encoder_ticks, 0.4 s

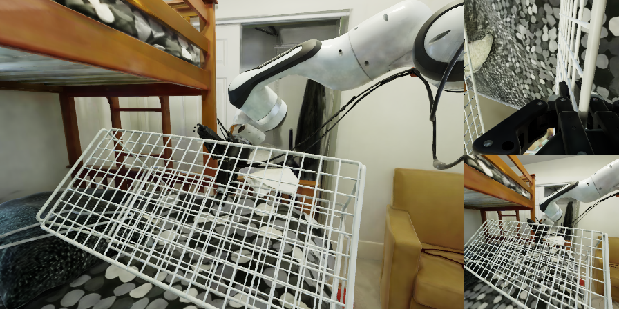R joints 2 24 10 -90 36 93 144, 552 275 326, -39 59 -71, 44 -56 -70, 9. Camera 69 523 562, 84 -49 -21, -50 -86 1
2074,2325,2162,1020,2459,3111,3688,9

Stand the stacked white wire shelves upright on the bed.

1998,2340,2163,942,2664,3114,3687,0
